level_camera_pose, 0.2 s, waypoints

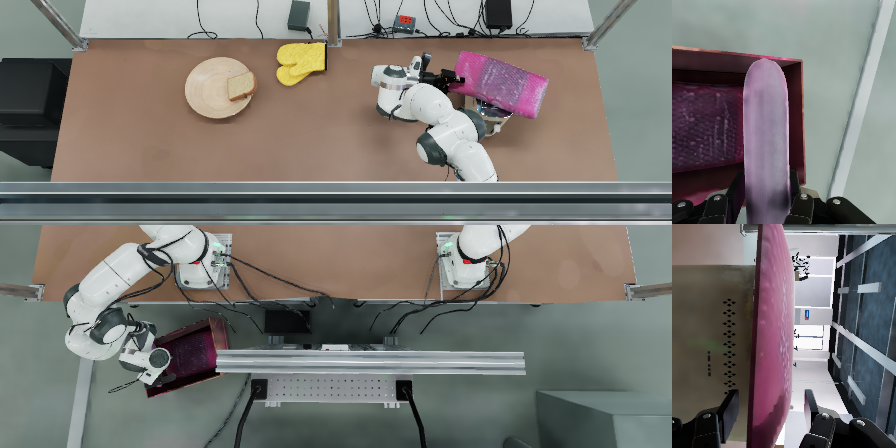R 491 1417 935, 100 4 -8, 4 -100 2, 58. L -810 1917 -150, -42 90 -13, -85 -44 -28, 40. Camera 2358, 0 97 25, 100 0 0
R623854484600504492504400502058 L298979213458590487415456472040

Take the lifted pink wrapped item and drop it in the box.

R625856485600500493500400500058 L298979212458590487414456472081
